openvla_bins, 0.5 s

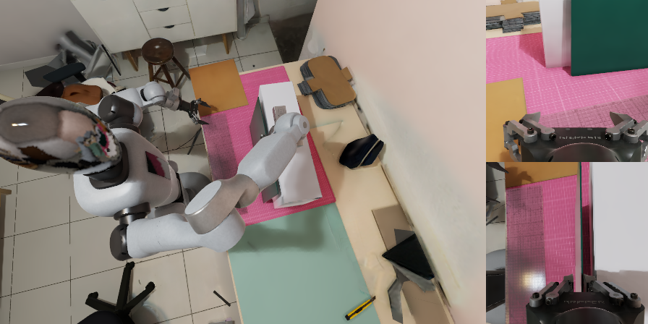R 99 -86 936, -14 5 99, 98 -12 15, 15. L -177 -251 1167, 80 21 56, -3 95 -31, 102. Camera 1168, 0 -29 -96

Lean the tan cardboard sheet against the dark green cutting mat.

133 120 106 128 129 128 42 128 128 128 128 128 128 255
